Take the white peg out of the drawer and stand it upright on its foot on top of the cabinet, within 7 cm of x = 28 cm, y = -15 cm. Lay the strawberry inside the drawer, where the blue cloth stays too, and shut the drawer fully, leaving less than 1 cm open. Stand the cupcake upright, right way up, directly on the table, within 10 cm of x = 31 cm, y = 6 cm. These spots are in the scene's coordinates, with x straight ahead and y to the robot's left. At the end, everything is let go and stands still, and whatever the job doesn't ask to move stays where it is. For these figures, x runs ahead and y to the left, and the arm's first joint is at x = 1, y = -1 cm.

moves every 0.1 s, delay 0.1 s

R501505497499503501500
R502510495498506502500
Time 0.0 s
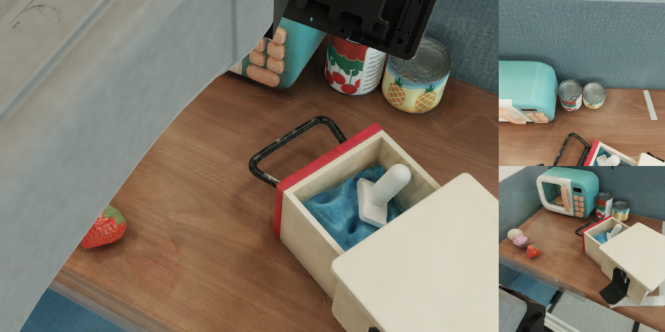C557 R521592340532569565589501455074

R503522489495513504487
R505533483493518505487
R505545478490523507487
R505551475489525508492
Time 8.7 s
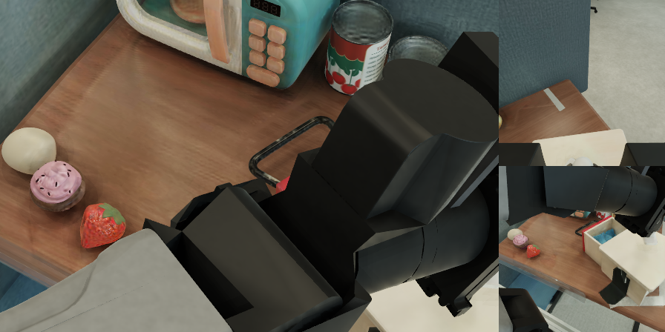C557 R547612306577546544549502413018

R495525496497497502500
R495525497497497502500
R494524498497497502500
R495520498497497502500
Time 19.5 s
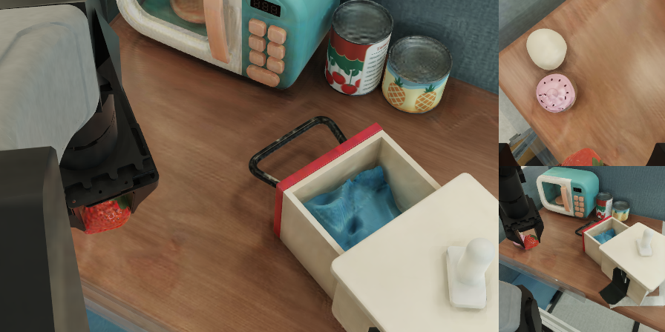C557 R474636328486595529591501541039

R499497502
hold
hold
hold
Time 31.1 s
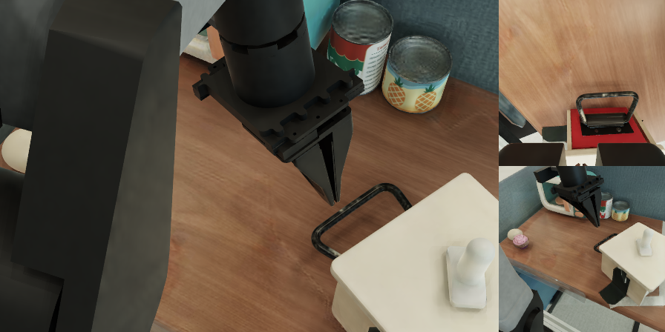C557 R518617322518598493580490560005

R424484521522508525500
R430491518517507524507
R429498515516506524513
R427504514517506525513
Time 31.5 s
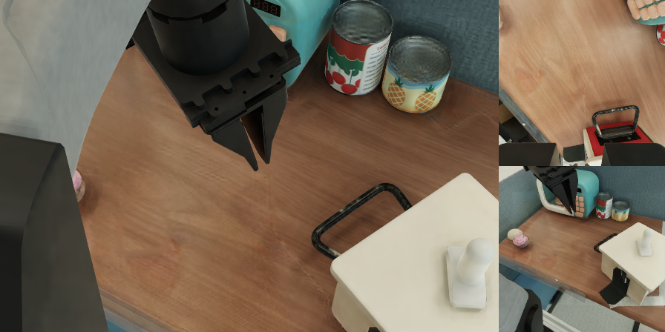C557 R505609324510599512585485551010

R431508511514504524506
R431518505510503524518
R431525506510503523520
R431529503508502523508
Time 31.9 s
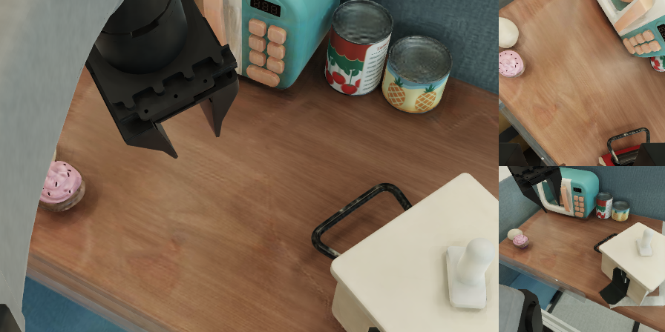C557 R493609328504595532589482542036

R431530500507502523520
R432531499507502523522
R433532496507502522510
R447525494502500519500
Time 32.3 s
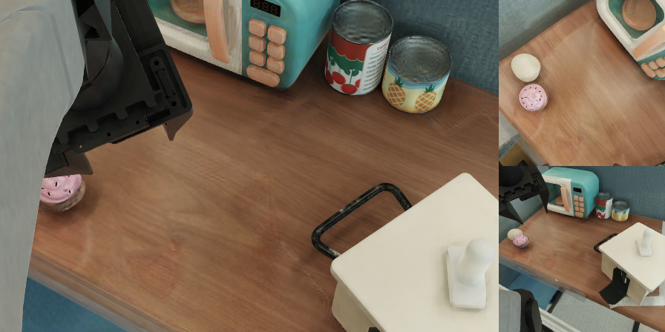C557 R479616330497588547592485536063

R454525494501500517512
R458525499502499516513
R458526497501498515506
R461525495499497514500
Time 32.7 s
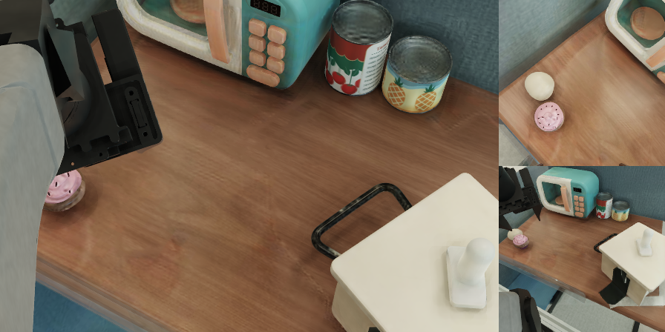C557 R472622332493583555595488529074

R462521495499496514500
R465517494499495513500
R468516494498494512500
R469515495498493512500
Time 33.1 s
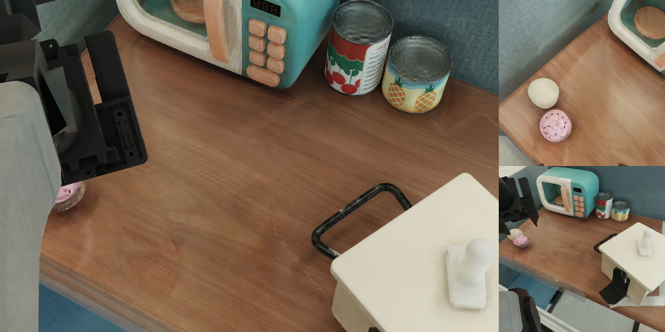C557 R470626333493580559596490525074

R470516496498493512500
R469518495498492511500
R470519494497492511500
R470517492496492511500
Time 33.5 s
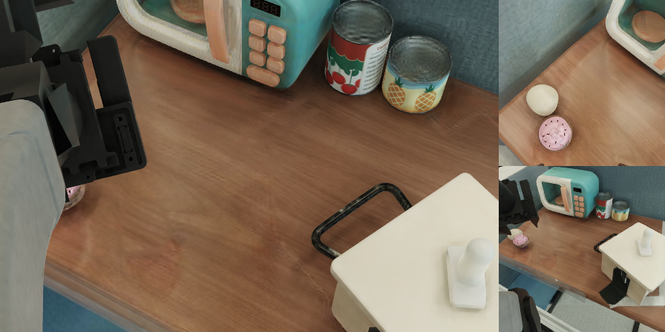C557 R469628334493578562597491523074

R471514491495491510500
R471513491495491510500
R471512492495491510500
R471512492495490510500
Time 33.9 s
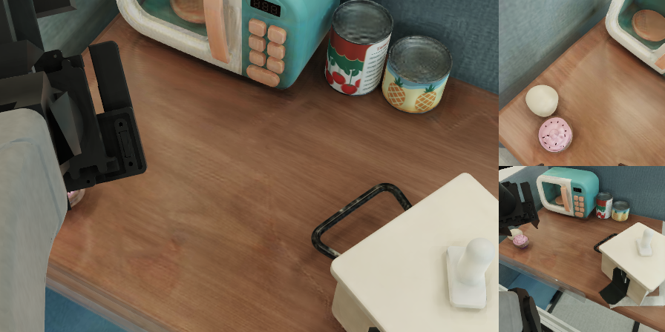C557 R469629334493577563597492522074

R471512492495490509500
R474511491495491509500
R479508492495493508500
R484504495497494507500
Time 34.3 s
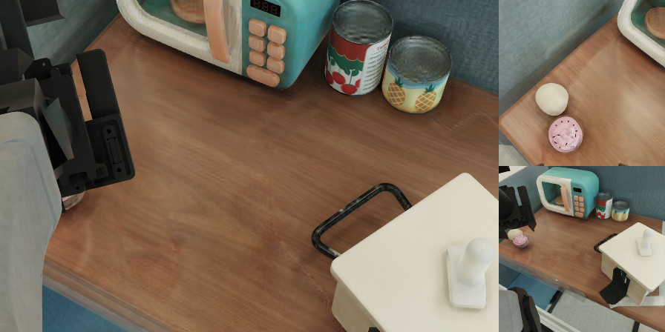C557 R465631333488578561597495525074

R488501497498495505500
R492500498499496504500
R495500499
hold
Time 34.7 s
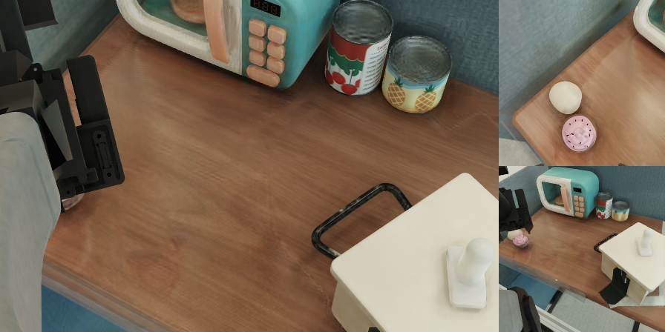C557 R462632333482579559596500529074

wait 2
R502500501
R502500501
hold
R502500500
hold
R500508504
R499516508
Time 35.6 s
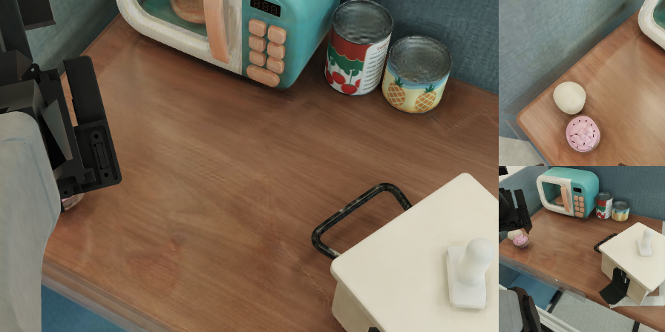C557 R461632333480578559595501530074

R498528511
R497536512
R497534510498500498500
R499529508497500498500
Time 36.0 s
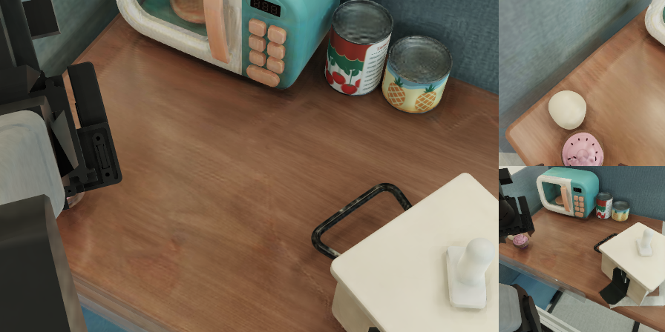C557 R459641338480577560595501530074

R500519506
R500513505
R499507503
R500506502
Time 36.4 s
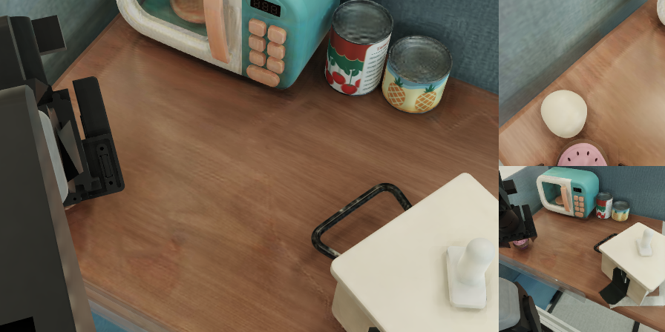C557 R459647340480579559595501530074

R501504501500500499495
R501503501500500499495
R501502500500500499493
R501501500500500499493
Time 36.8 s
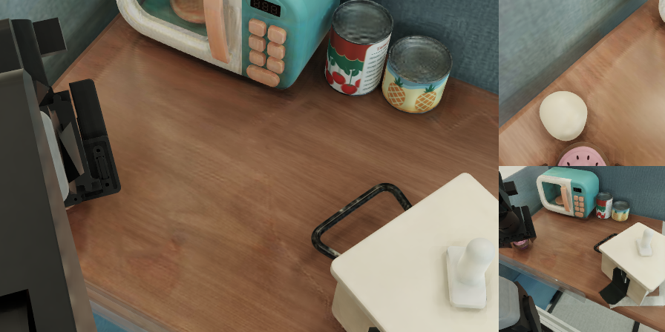C557 R459648341480578559595501530066

R502501500500500499493
R502501500500500499493
R501501500500500499495
R501501500500500499493
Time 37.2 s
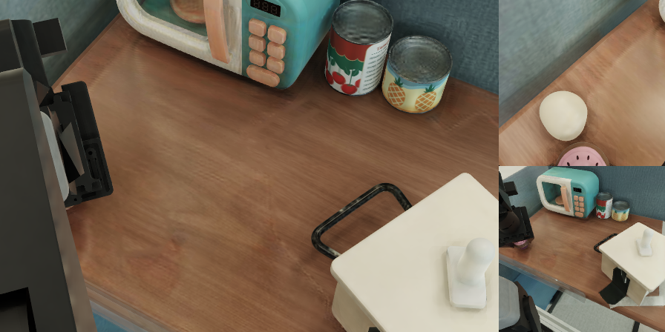C557 R459648341480578559595501530052

R501500500500500499493
R501500500500500500493
R501500500500500500493
R500500500500500500495
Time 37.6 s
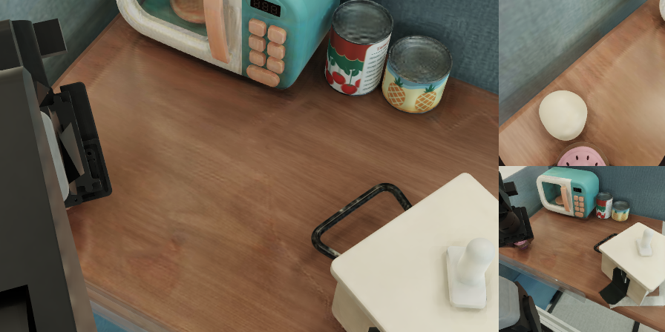C557 R459649341480579559595501530048

R500500500500500500495
R502491498500500500507
R504481496
R504473495
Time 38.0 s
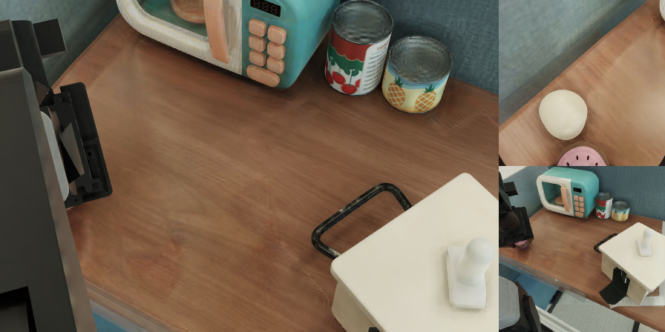C557 R459649339481580557595501530048

R502465501504500501500
R499467510506500502500
R497472515507500503500
R497478515506500503500
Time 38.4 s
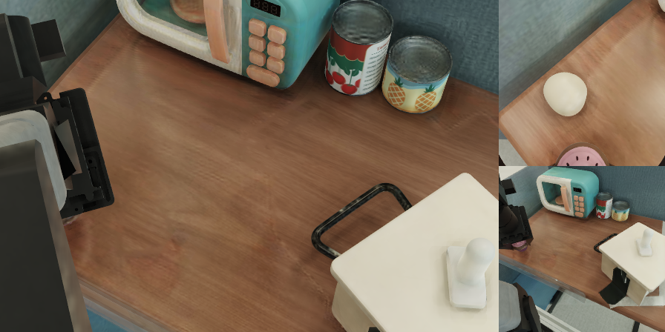C557 R461645335482582554595500531048

R498482512505501502500
R498482512505501502500
R498482512505501502500
R497484510505500503500
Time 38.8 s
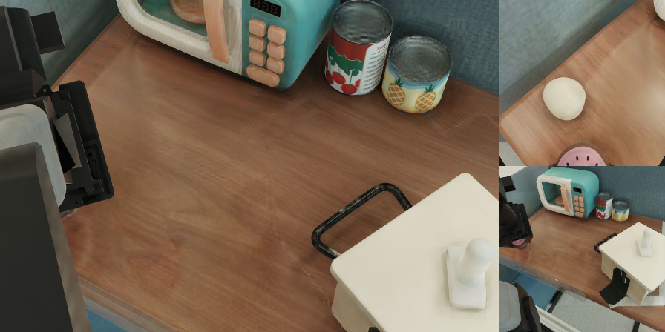C557 R461643337482581556595500531048

R498490507503500502500
R499496502
hold
hold
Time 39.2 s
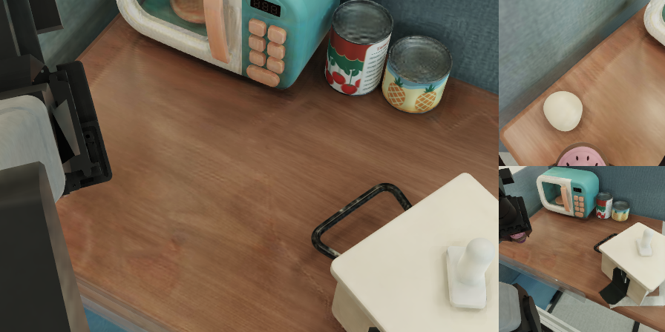C557 R461640339481579559595500530048

hold
R509501500500502500500
R519501501500504500500
R533502501500507500500
R539504498499507500500
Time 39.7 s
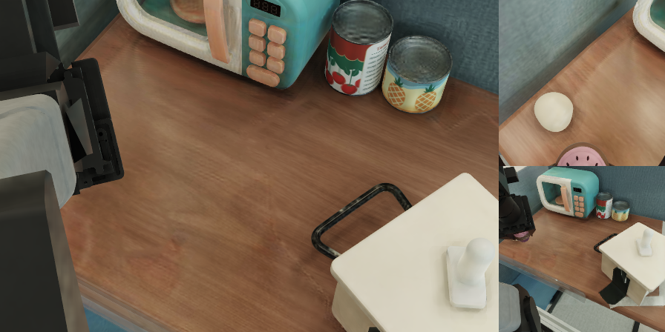C557 R465639340483578560597501526048

R541507495498507500500
R540510492497506499500
R540512491497506499500
R540513491497506500500
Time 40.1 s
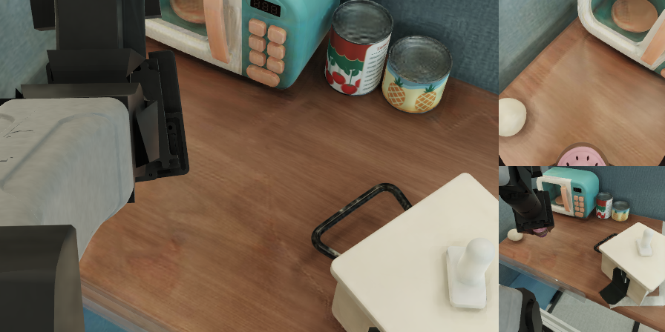C557 R480638342491577563599500514048

R527513490497503500500
R526513490497503500500
R527514491496503501500
R531515492496505501500
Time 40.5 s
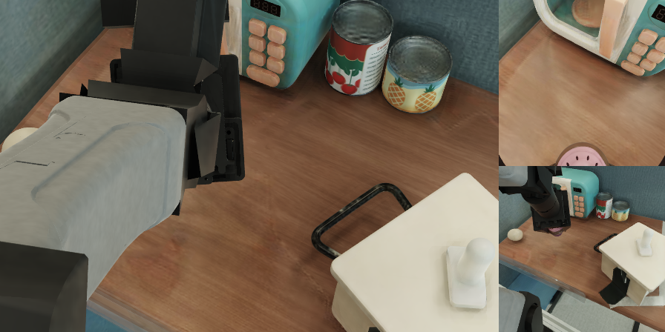C557 R492637341496576564600500505048

R520515493496502501500
R513516496497501501500
R511516498
R511518498498501500500
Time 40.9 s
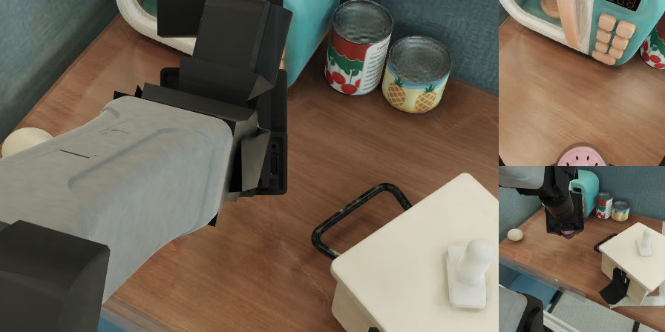C557 R500640339500577563600501500048

R507517496
R502519495497500501500
R500521493496500501500
R498523491496500502500
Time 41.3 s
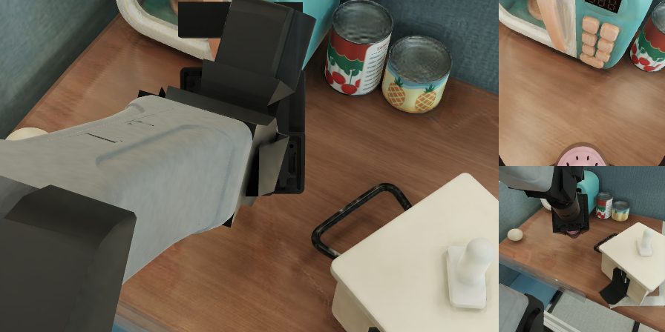C557 R504641341501576565600500498048

R498525489495500502500
R497526487495500502500
R496526487494499502500
R495525487494499502500
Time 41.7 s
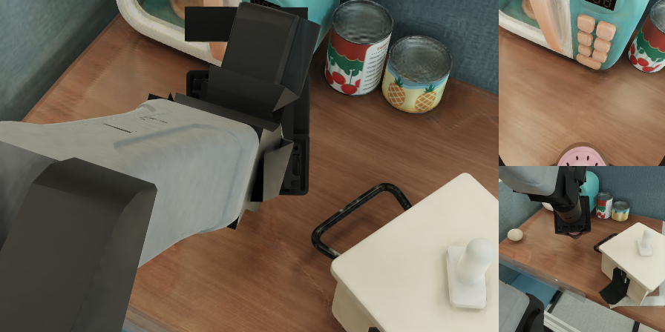C557 R505643342502576565600500498048

R495522487495499502500
R495520487495500502500
R495519487495500502500
R495518487495500501500
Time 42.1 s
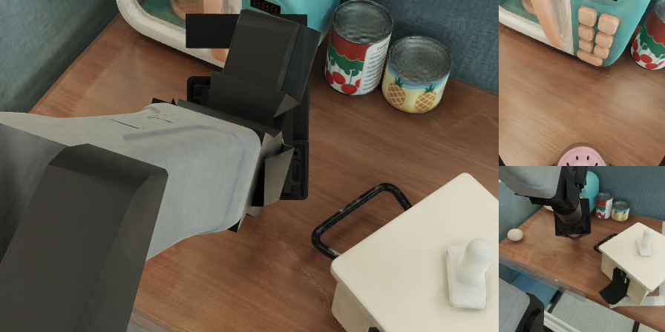C557 R505644342501576565600500498048

R495518487495500501500
R495518487495500502500
R496514489495500501500
R498508495
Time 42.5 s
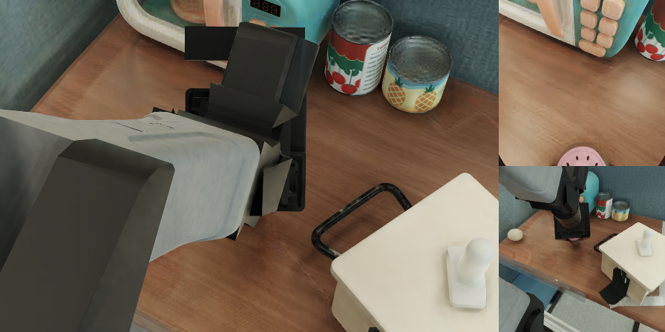C557 R504647339500578563600501498048

R499502498
hold
hold
hold
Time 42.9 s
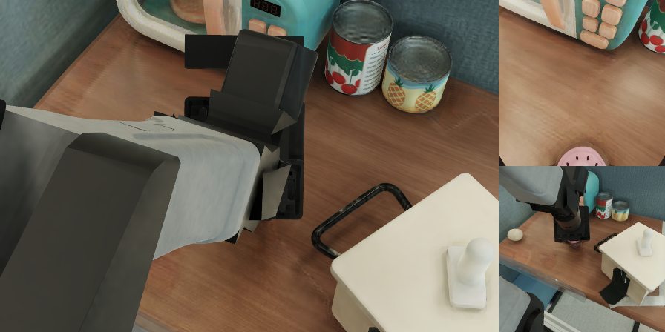C557 R503649338500579562600501498048

hold
R501500500500500500526
R500500500500500500526
R500500500500500500516
hold
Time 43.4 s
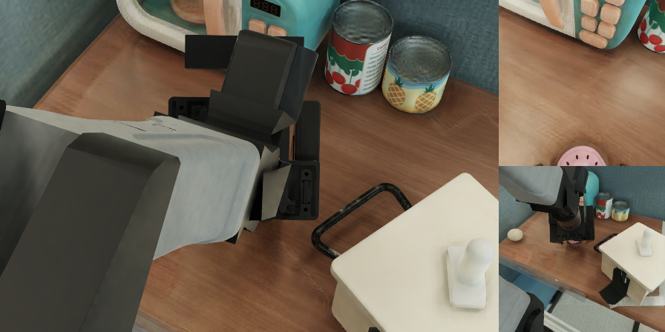C557 R504649338500579562600501498076

hold
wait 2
R500492499
R500484497
R501470496
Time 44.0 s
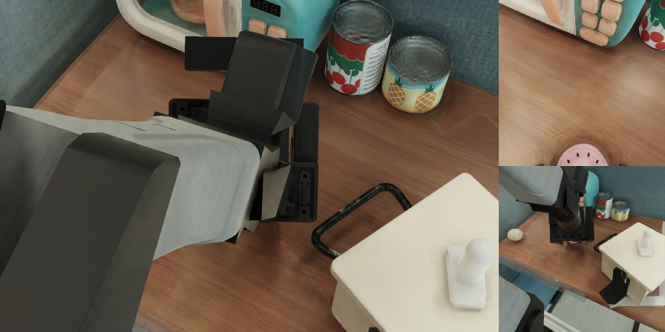C557 R503649337500580559600502498075

R504454502505500498500
R506443504508500497500
R508437504509500497500
R508446503509500498500
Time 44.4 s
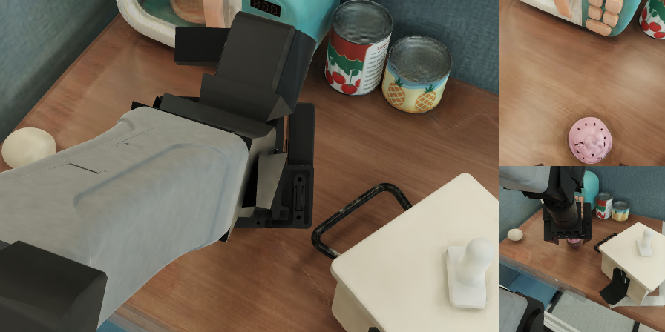C557 R501641331499583556600503498075

R507456505508499498500
R504470506507498499500
R502478507506498499500
R502481509506499499500
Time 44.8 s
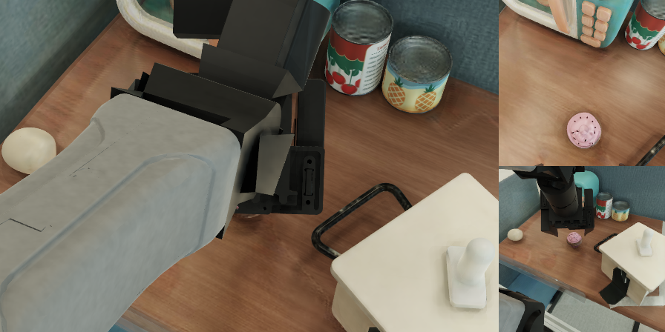C557 R503632329500582558600502497075

R502482509505499499500
R502482509505499499500
R502482509506499499500
R501485508505499499500
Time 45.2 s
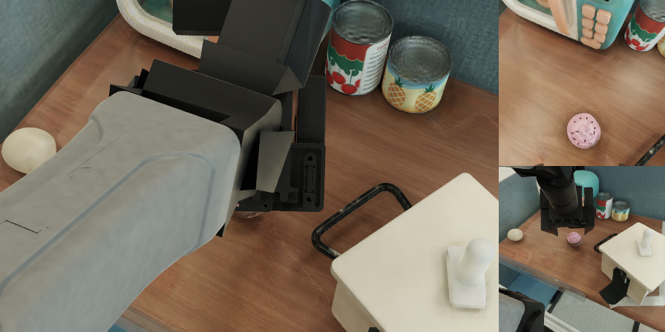C557 R503631330500581559600501498075

R500491505503499500500
R500497502
hold
hold
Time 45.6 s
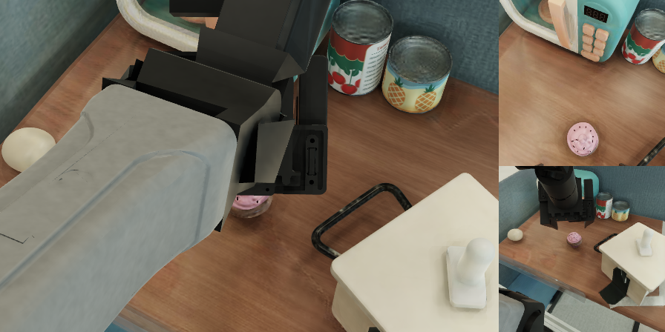C557 R503627332500578562600501499075

hold
hold
hold
hold
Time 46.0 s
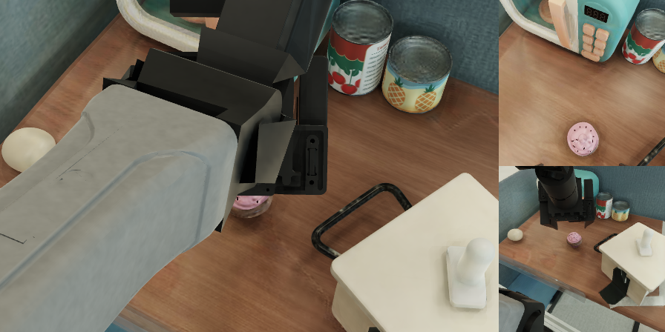C557 R503628332500578562600501499075

hold
hold
hold
hold
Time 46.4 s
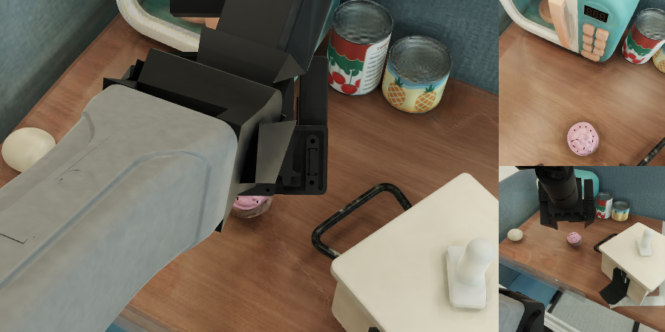C557 R503628332500578562600501499075

hold
hold
hold
hold
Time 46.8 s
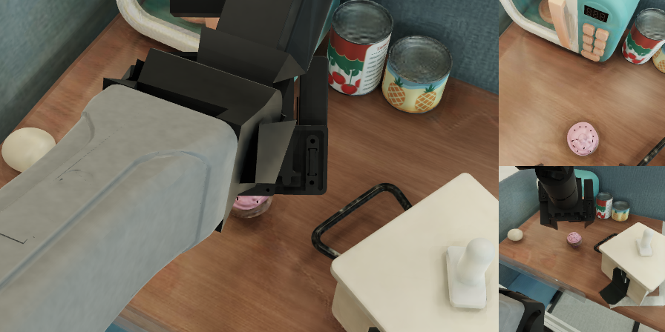C557 R503628332500578562600501499075

done
